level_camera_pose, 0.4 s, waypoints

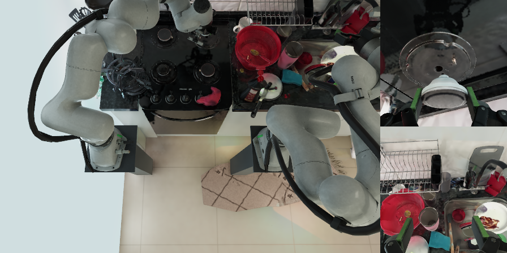R 622 788 600, 0 55 84, 100 1 0, 90. L 96 1151 880, 12 93 35, -91 -4 42, 69. Camera 1227, 1 96 27, 100 -1 0
R656697400500555584600501500090 L524788470512593535409496542069

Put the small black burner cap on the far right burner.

L527792473514593533410498544029
